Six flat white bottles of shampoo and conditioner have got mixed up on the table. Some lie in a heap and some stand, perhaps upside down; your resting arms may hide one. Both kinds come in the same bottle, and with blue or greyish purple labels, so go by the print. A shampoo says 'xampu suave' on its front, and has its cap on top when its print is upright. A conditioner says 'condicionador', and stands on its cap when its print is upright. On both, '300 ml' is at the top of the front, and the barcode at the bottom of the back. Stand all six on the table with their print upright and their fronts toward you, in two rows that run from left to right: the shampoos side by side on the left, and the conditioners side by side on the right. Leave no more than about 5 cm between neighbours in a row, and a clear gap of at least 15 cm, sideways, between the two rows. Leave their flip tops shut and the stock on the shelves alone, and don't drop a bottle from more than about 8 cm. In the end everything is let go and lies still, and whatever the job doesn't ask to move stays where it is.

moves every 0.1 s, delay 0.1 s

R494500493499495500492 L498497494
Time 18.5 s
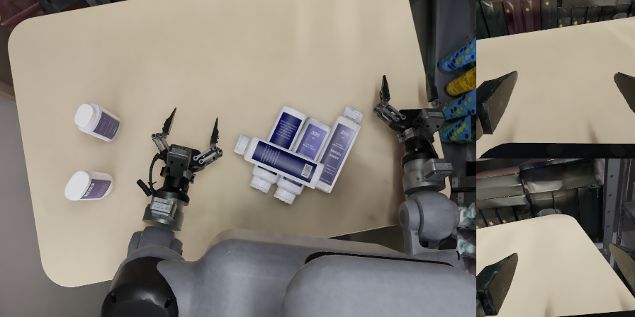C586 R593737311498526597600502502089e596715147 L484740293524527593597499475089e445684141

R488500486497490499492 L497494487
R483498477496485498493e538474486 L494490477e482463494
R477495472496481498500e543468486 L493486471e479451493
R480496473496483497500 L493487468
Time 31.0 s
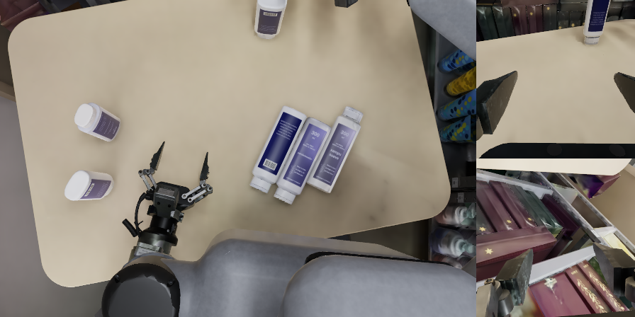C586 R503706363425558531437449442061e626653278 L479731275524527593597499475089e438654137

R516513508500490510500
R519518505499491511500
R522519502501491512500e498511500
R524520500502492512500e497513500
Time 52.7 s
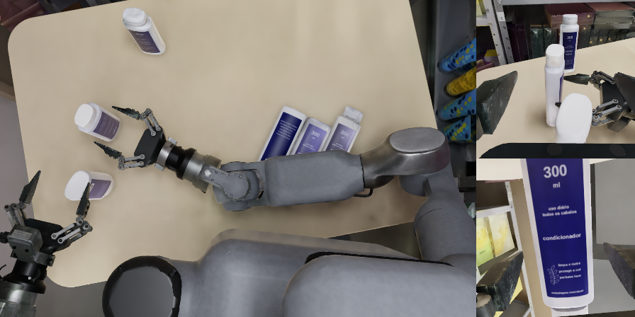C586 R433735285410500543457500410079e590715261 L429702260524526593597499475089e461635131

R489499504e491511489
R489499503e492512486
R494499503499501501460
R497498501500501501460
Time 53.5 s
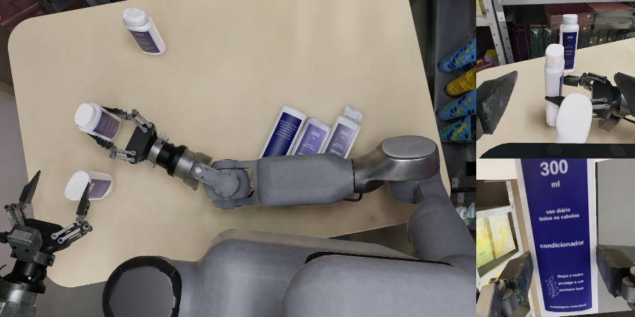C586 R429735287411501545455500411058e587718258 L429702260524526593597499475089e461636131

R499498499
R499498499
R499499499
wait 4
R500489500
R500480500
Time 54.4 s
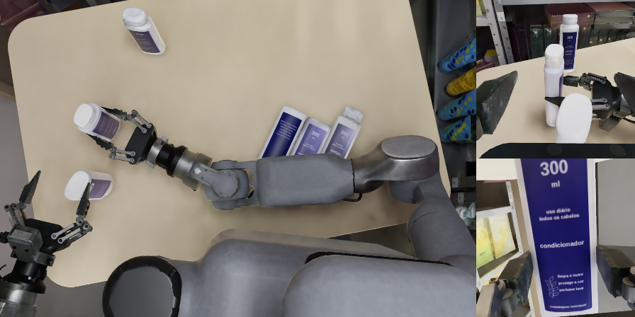C586 R429735286411501545455500411058e587718258 L429702260524526593597499475089e461636131

R513473508494501507490
R526474517488503511490e526508485
R537480525484505514490e533513476
R541481525481506517490
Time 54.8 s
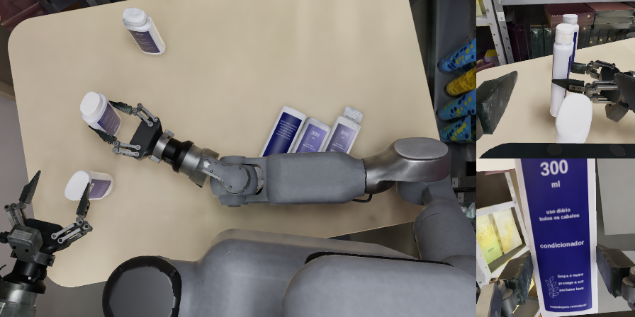C586 R435725290411498546455485412058e593719255 L429702260524526593597499475089e461636131

R543482526480507518490
R543484526481507518490
R543484525482506519490
R544486525482507519490
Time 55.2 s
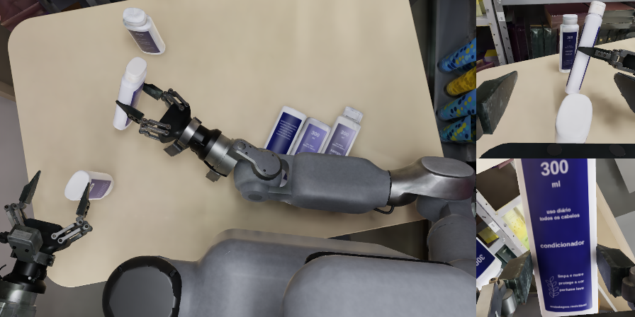C586 R451718299417490555457449425058e604722246 L429702260524526593597499475089e461636131

R545487526483507519490e519510465
R544487524483507519490e516512462
R546488525483508520490
R547488524484507520490
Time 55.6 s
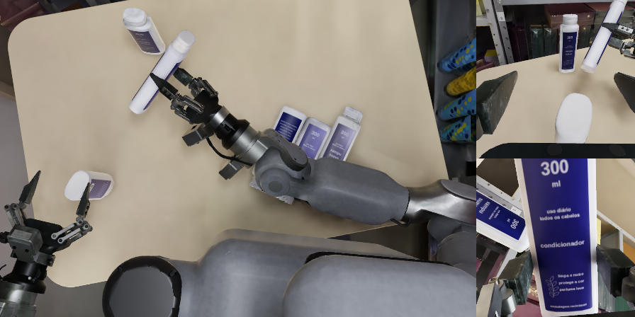C586 R468713309427484566469422446058e611726233 L429702260524526593597499475089e461636131

R547490523484507520490
R548491523485507520490e503510457
R547493520486507521490e498512452
R550496521486508523490
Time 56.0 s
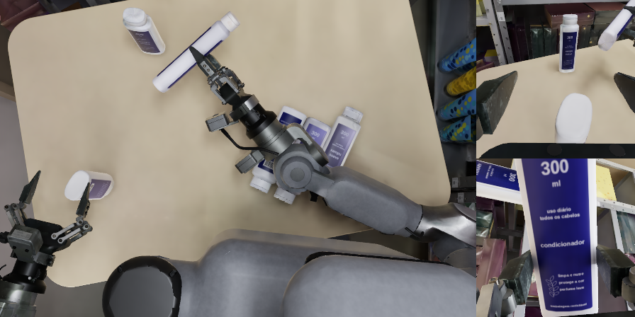C586 R486710318438480576491406468058e614728221 L429702260524526593597499475089e461636131

R549497519487508523490
R549499518488507522490
R550501515489507522490
R551502514490508523490e492504464
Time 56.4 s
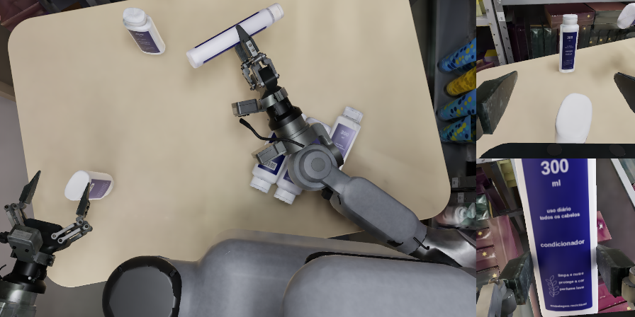C586 R506709326453478586522403487058e613731207 L429702260524526593597499475089e461636131

R552504512490507523490e490503464
R553506511490507524490
R555506510491508524490
R554507508492507524490
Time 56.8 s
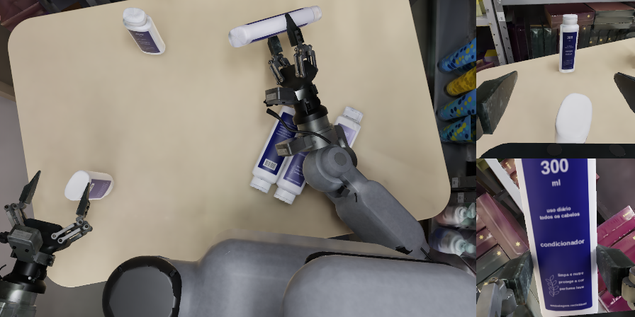C586 R526712331469478593553415498058e610731194 L429702260524526593597499475089e461636131

R554508507492507524490
R555509506492508524490
R555509505493508524490
R555510504493508524490
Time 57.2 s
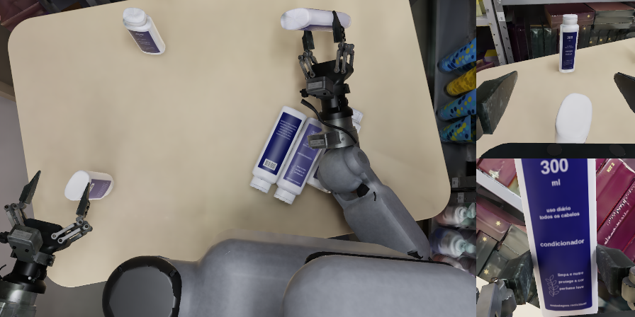C586 R547716334486483597580440501058e608731185 L429702260524526593597499475089e461636131

R554511504493508523490
R552511503494507523490e500496488
R547512503495507521490e502497491
R544511503496507518490
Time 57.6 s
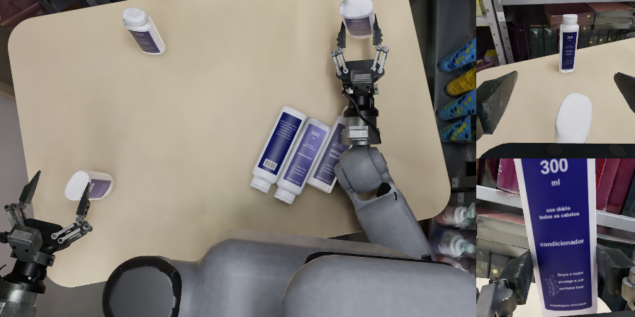C586 R568723336501491600596472497058e605730179 L429702260524526593597499475089e461636131

R538510502497506517490
R535509501497506516490
R527513501498504512490e503498497
R521515501499503508490e507498500
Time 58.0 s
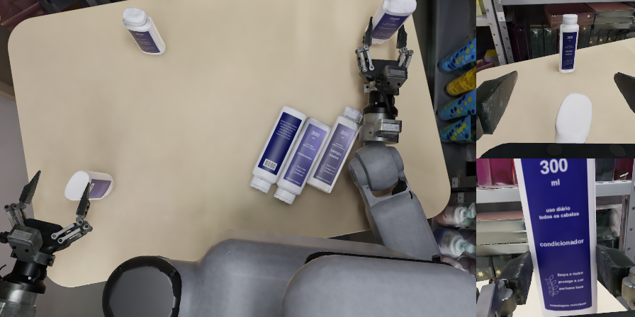C586 R582728337510498599599496490058e604730176 L429702260524526593597499475089e461636131

R512520500499502503490
R505519500
R502516500
R501512500e508499504
